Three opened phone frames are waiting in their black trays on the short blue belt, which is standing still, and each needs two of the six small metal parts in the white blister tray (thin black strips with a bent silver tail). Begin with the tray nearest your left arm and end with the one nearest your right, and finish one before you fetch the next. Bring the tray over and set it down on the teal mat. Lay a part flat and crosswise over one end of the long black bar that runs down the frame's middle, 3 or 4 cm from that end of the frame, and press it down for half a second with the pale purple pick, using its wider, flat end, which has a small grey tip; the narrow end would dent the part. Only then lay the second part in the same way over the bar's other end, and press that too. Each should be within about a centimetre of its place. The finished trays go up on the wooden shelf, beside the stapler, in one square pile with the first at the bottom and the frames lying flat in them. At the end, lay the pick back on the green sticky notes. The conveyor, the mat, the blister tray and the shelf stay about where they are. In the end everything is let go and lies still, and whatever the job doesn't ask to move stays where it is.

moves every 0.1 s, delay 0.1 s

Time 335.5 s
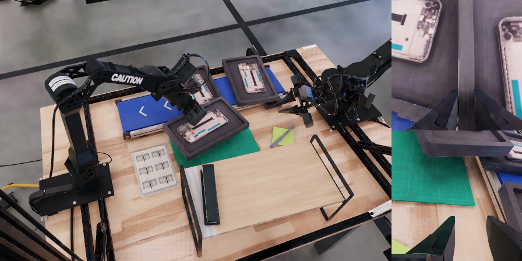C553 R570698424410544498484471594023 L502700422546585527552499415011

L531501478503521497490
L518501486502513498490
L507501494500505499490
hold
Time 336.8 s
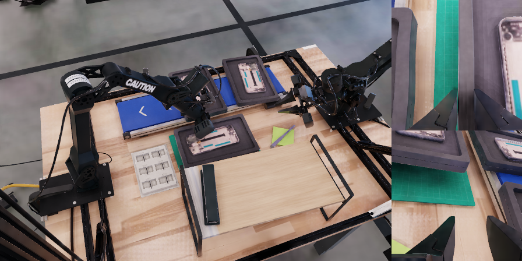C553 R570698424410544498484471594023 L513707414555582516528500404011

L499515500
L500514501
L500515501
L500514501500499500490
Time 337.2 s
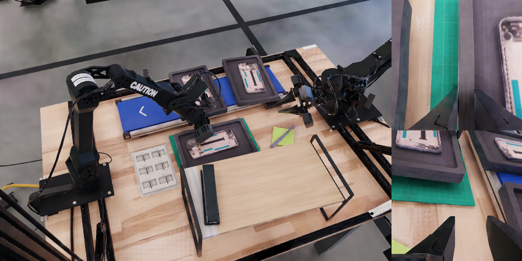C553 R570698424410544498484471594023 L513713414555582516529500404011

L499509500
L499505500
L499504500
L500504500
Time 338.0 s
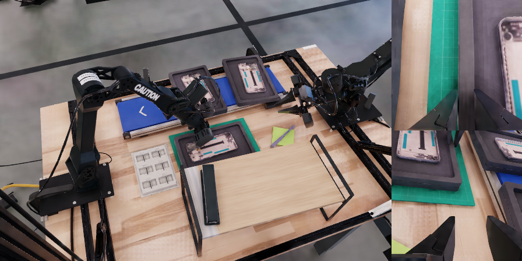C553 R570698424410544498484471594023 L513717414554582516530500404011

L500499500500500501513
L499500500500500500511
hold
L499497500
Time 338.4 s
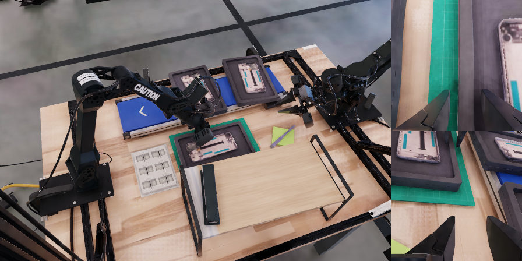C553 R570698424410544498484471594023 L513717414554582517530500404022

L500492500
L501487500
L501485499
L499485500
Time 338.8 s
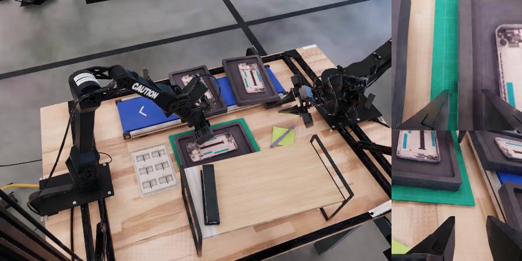C553 R570698424410544498484471594023 L513714414554582517530500404023

L500484500
L501484501
L501488500
L500494500
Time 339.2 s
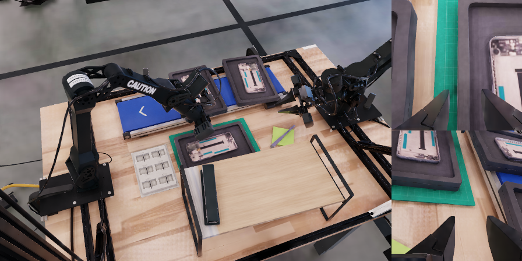C553 R570698424410544498484471594023 L513708414554582517529500404023

hold
hold
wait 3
L499500497498498501500
L498501492496496501500
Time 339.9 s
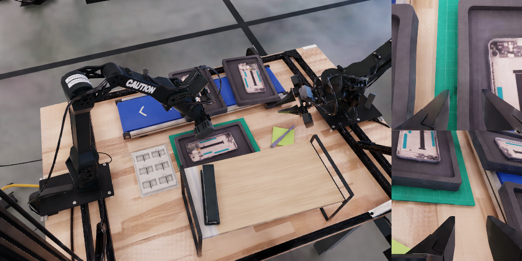C553 R570698424410544498484471594023 L513707414554582517530500405023

L497502490494494501500
L496504487492492502500
L495504484490491502500
L493505481489489502500
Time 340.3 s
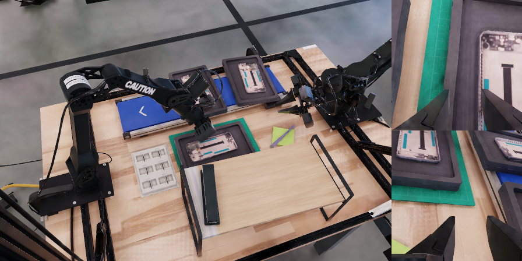C553 R570698424410544498484471594023 L511708410551585514538492408023

L492505479488487503500
L490506477488485504500
L489505476488484504500
L487505475487483505500
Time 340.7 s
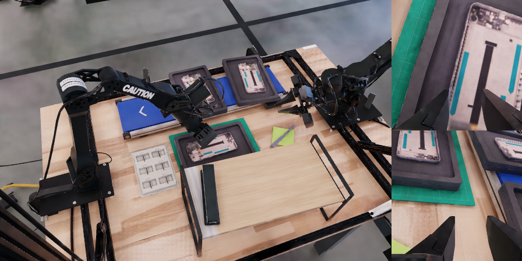C553 R570698424410544498484471594023 L508710401545589509556480419023

L486504475487482506500
L484505474488481506500
L483505475489480506500
L483505475489479507500
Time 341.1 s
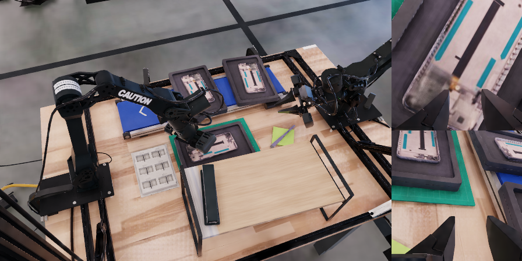C553 R570698424410544498484471594023 L502711391535593504576474440023

L482504476490479508500
L480503477491479508500
L479503478492479508500
L479502479493479508500
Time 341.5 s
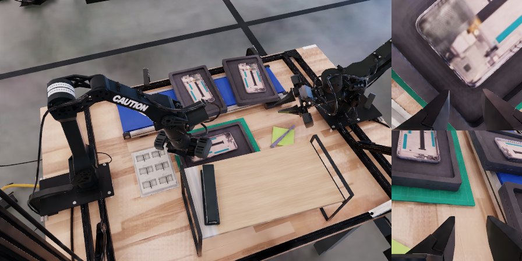C553 R570698424410544498484471594023 L494712382524597501592478468023

L479503481494480508500
L480502482496480507500
L481501484497481507500
L481501486498482507500
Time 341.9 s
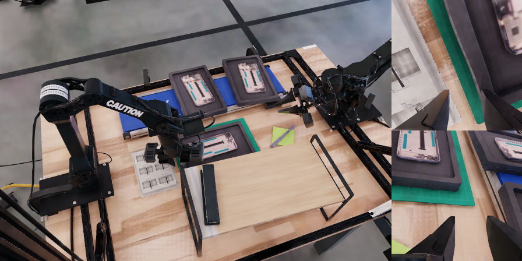C553 R570698424410544498484471594023 L486713375513599500599487497023

L482501488498484507500
L484500490499486506500
L486500491499487505500
L488500494500489504500
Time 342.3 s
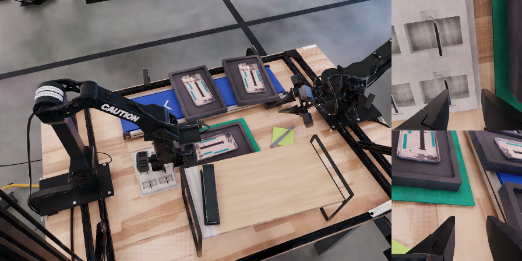C553 R570698424410544498484471594023 L479713370504600500598496518023

L490500495500491503500
L493500496500494502500
L496500498500497501500
hold
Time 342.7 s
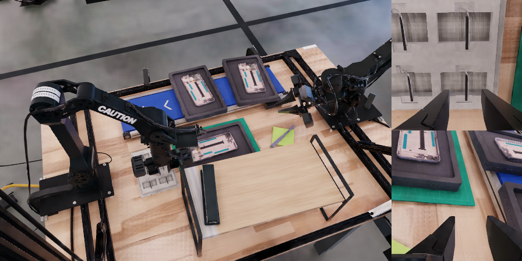C553 R570698424410544498484471594023 L476713368500600500596500529023

hold
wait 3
L500504499
L501508499
L502510499
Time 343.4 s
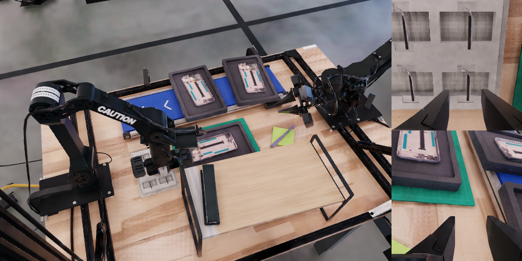C553 R570698424410544498484471594023 L476714368500600500596500529023

L502510500
L502510500
L502509500499499500500
L501506499
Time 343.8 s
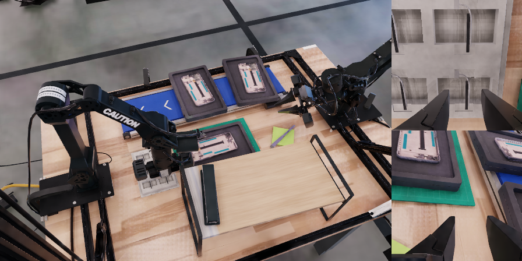C553 R570698424410544498484471594023 L476718368500600500596500530023

L500505499
L500505499
L500504500
L500503500
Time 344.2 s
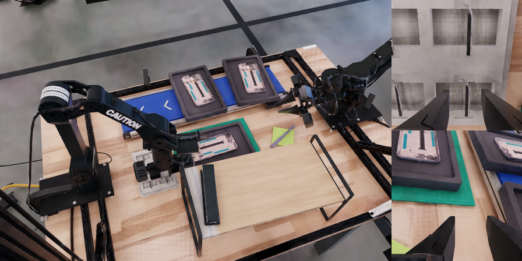C553 R570698424410544498484471594023 L476720368500600500595500530023

hold
hold
L501500500500500500477
L501500500500500500477
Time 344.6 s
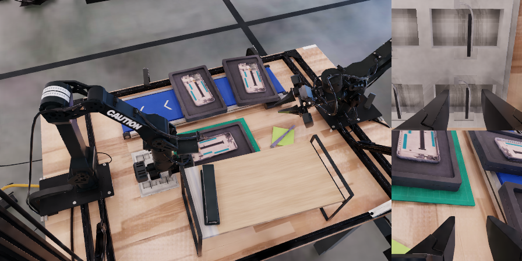C553 R570698424410544498484471594023 L476720368500600500595500530017

L500500499500500500488
L500500499500500500490
L500500500500500500490
L500500500500500501490
L500496500
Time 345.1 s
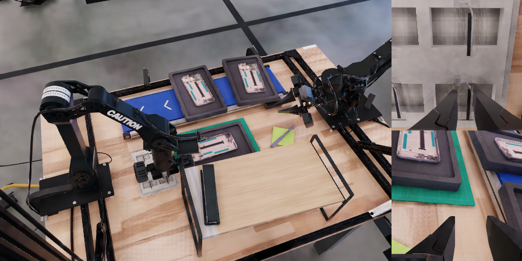C553 R570698424410544498484471594023 L476720368500600500595500530010

L500492500
L501488501
L501486500
L501487500
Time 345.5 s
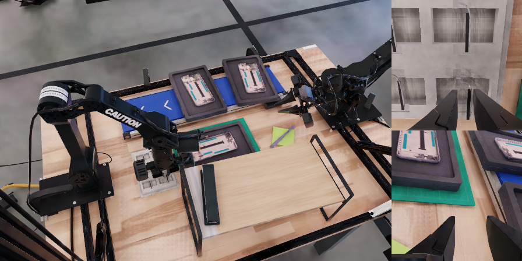C553 R570698424410544498484471594023 L477717368499600500595501530010

L500492500
L500498500
hold
hold
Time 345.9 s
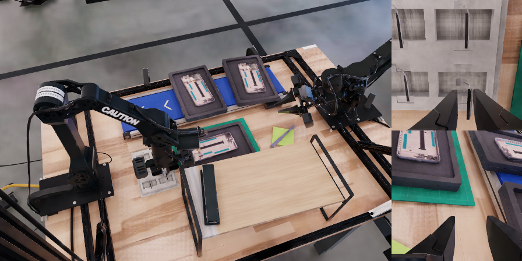C553 R570698424410544498484471594023 L477714368499600500595501530010

L502499501
L508497503
L516494506
L525491509
L530490513
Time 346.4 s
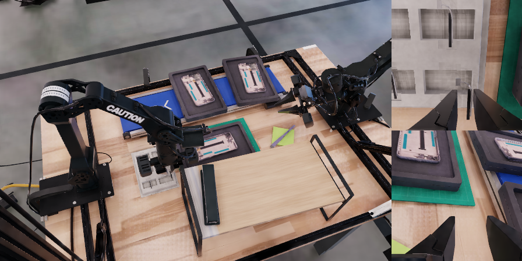C553 R570698424410544498484471594023 L481713369499600500595501531010

L536488516500499499490
L539489520
L541490522
L541492525
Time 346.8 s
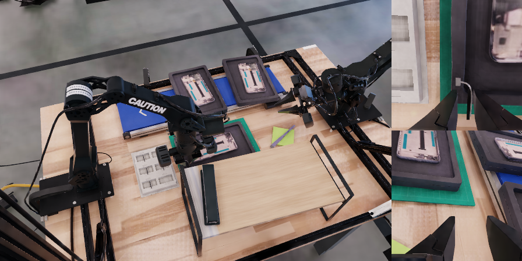C553 R570698424410544498484471594023 L496709376500600500595500532010

L540493527
L537495529501499500490
L534497528
L531500529
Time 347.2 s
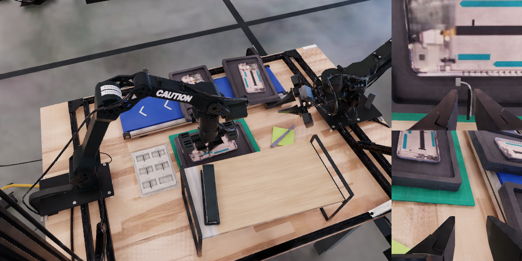C553 R570698424410544498484471594023 L511707387500600500595500532010

L527502528
L522503526500499500490
L518503521
L513503517
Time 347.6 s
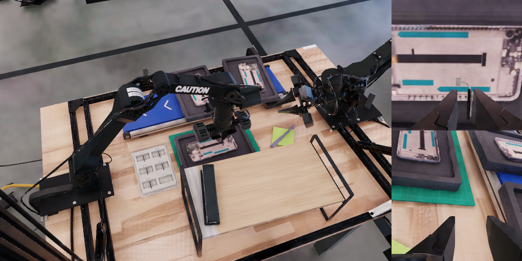C553 R570698424410544498484471594023 L522708397500600500594500533010

L509502513
L505502508
L502501503
hold
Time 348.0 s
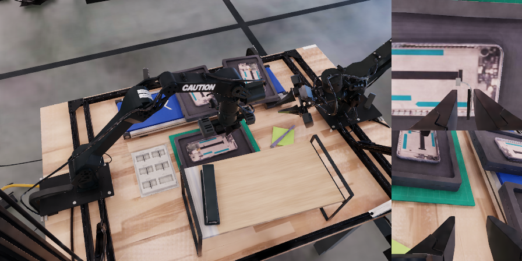C553 R570698424410544498484471594023 L525709402500600500594500533010

hold
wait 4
L500505500
L500509499
L501511500
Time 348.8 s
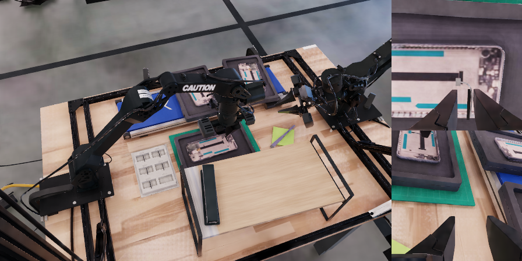C553 R570698424410544498484471594023 L525710402499600499594501533010

L501510500
L500508500
L500506500
L501505500
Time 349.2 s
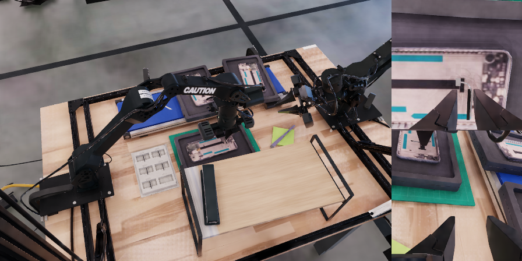C553 R570698424410544498484471594023 L525714402499600499594501533010

L501504500
L501503500
hold
hold
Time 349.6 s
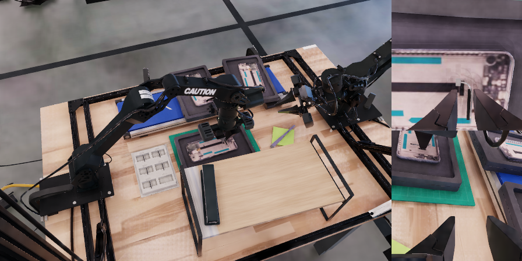C553 R570698424410544498484471594023 L525715402499600499594501533010

L500500500501501500514
L500499500501500499514
L500500500500500499511
hold
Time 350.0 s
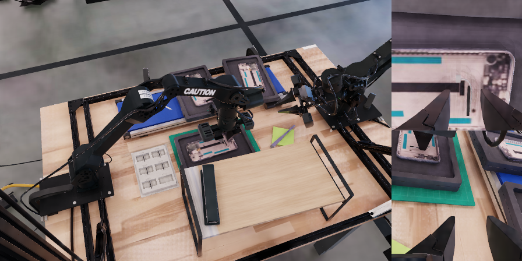C553 R570698424410544498484471594023 L525716402500600500595500533022

hold
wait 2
L501495500
L499492500
L500487501
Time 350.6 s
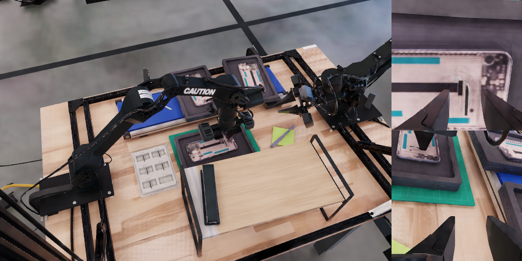C553 R570698424410544498484471594023 L525715402500600500594500533022

L500486500
L500485501
L501489500
L501495500
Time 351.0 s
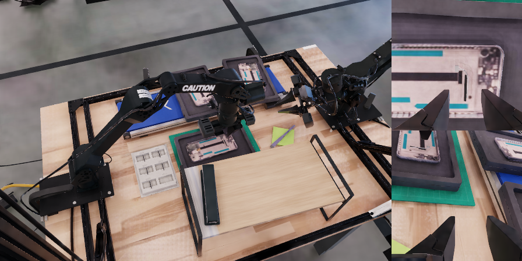C553 R570698424410544498484471594023 L525709402500600500594500533022

hold
hold
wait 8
L498500500
L495499497
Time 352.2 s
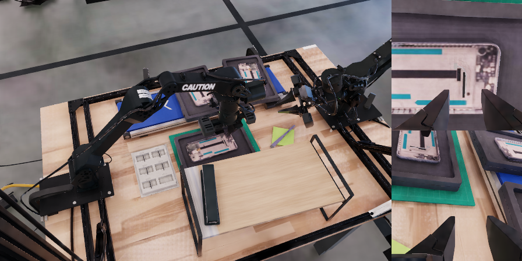C553 R570698424410544498484471594023 L525709402500600500594500533022

L490497495
L486496493
L480496491
L475496488500501501500
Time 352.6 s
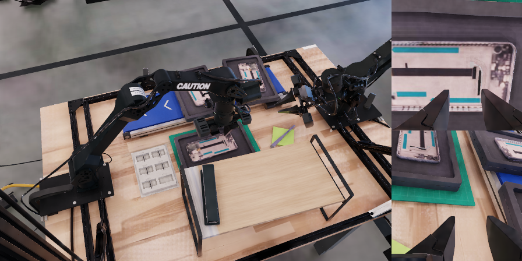C553 R570698424410544498484471594023 L521707400500600500595500533022

L470496487
L466498485
L462500484
L459502484
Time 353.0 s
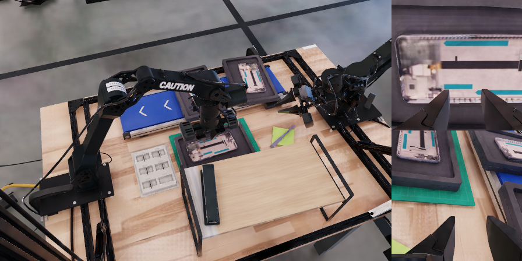C553 R570698424410544498484471594023 L508705395499600500595501532022

L457505483
L457507482
L457509482
L459510484500501500500
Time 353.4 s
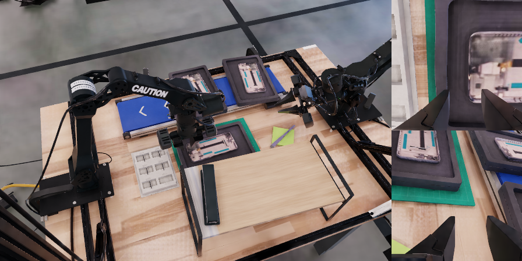C553 R570698424410544498484471594023 L491707388500600500595500531022

L461512485
L466511487
L472510490
L480508492
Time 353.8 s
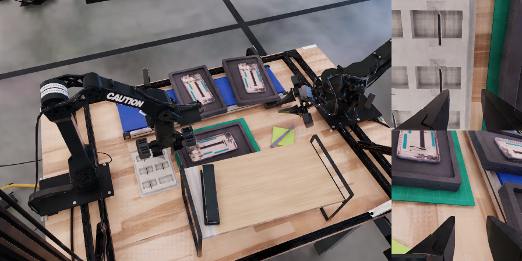C553 R570698424410544498484471594023 L477711382500600500595500531022

L488505495
L495502498
hold
hold
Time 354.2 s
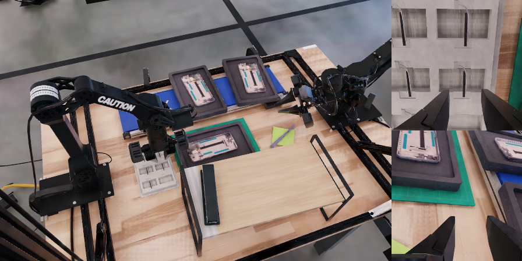C553 R570698424410544498484471594023 L473712380500600500595500531022

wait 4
R500501499501499499500
R500504496502495495500
R501509492504491489500
R504514488505486484500
R507515486504483482500
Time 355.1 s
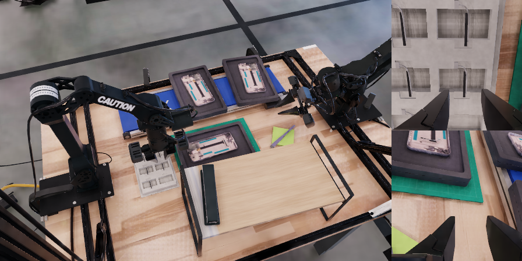C553 R571700422415552493473470592023 L472712380500600500595500531022

R509515486502482480500
R511513484499481480500
R512509484496482481500
R513506485494484482500
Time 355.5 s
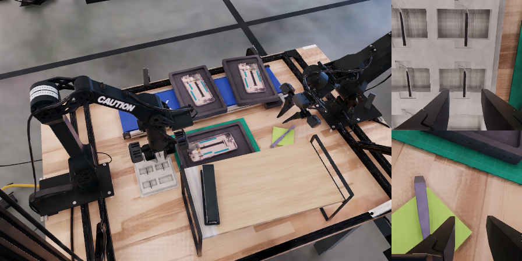C553 R575707416438574475444481581023 L472712380500600500595500531022

R510501487493486486500
R508500490493489490500
R505499494495494494500
R502500497498498497500
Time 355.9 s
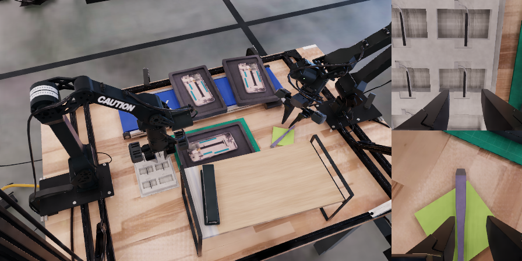C553 R579707412457580458430499571023 L472712380500600500595500531022

hold
hold
hold
hold
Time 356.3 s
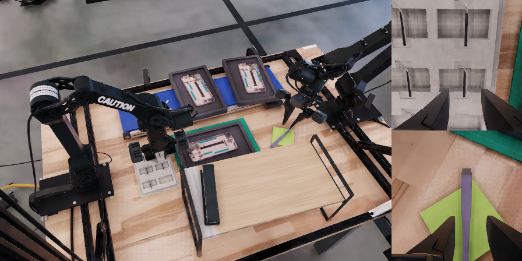C553 R579707411459581457429501570023 L472712380500600500595500531022

R497504498499500501500
R495508495498500503500
R494510493497501504500
R494510493496501503500
R495511494496501503500
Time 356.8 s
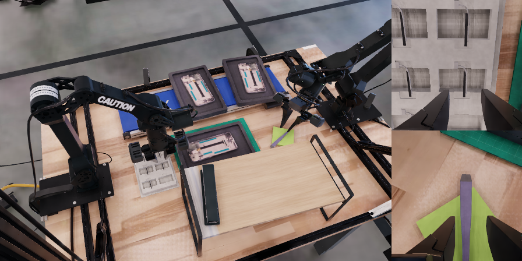C553 R577710409456578455429501571023 L472712380500600500595500531022

R494511494496500503500
R494511494497501503500
R493510493497501503500
R494510494497501503500
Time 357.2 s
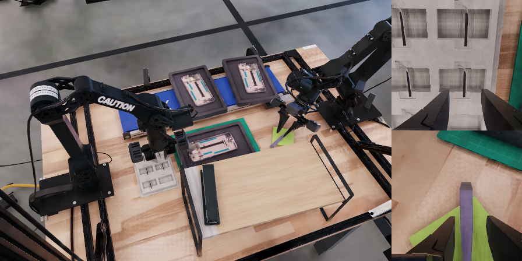C553 R574714407452573452430501571023 L472712380500600500595500531022

R494510494496500503500
R497506496498500502500
R497506496498500502500
R496507496498501502500
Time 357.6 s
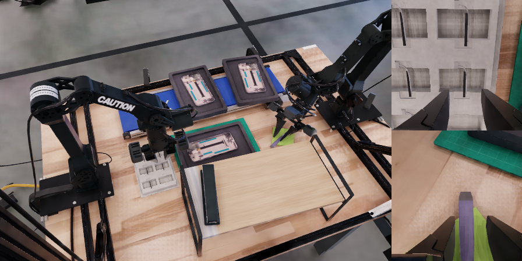C553 R572718405449570450430501572023 L472712380500600500595500531022

R496506496498501502500
R498504497
R500505500
R501504501
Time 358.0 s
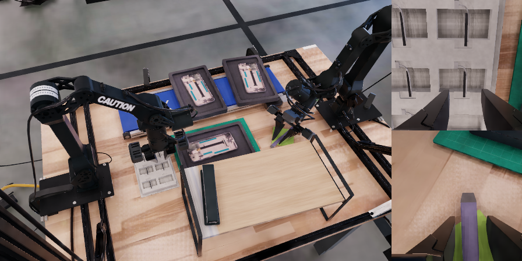C553 R571720403447568449431501572023 L472712380500600500595500531022

R500502500
R501502500
hold
R501501500500500500477
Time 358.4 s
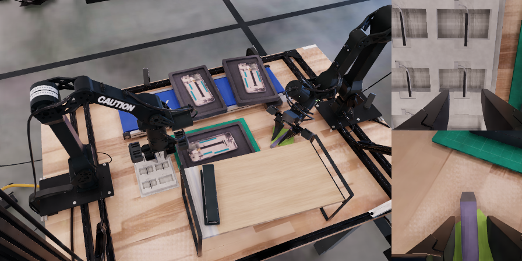C553 R571720403447567449431501572023 L472712380500600500595500531022

R501501501500500500477
R502502501500500499488
R501501500500500500491
R500500500500500500491
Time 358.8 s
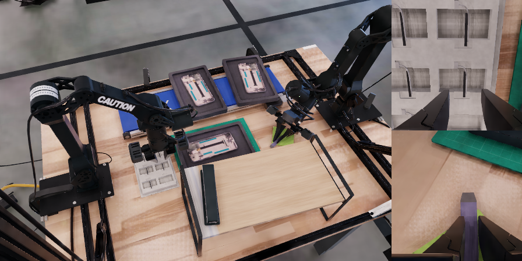C553 R571720403447567448431501572009 L472712380500600500595500531022

R501500500500500500491
R500496500
R500493501
R499487500
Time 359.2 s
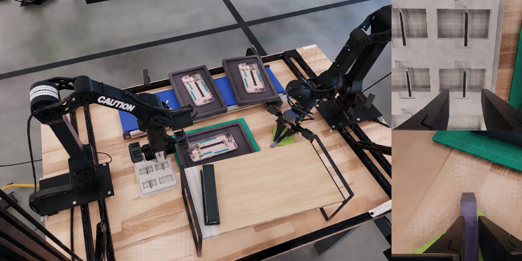C553 R572720404447568449431501573009 L472712380500600500595500531022

R499484499
R498483499
R499485499
R498490499
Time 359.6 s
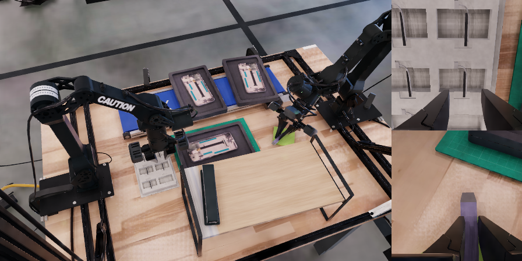C553 R572715404447568449431501573009 L472712380500600500595500531022

R498496499
R498497499
R498497499
R498498500
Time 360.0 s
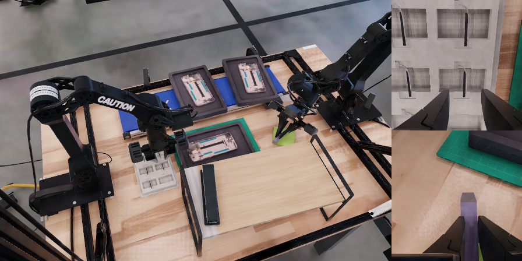C553 R572714404447568449431501573009 L472712380500600500595500531022

R498498500
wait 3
R498499499
R494499499501501498491
R488497500501502496492
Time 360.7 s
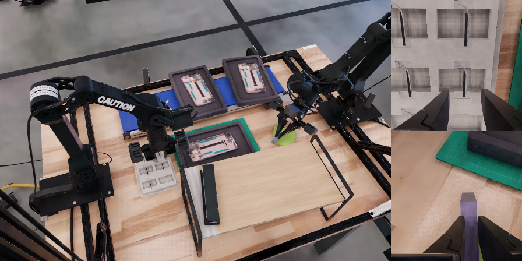C553 R571713403447568449431501573009 L472712380500600500595500531022

R482496500502504494491
R478496499503505492491
R474494498503506491491
R472494499504507490491
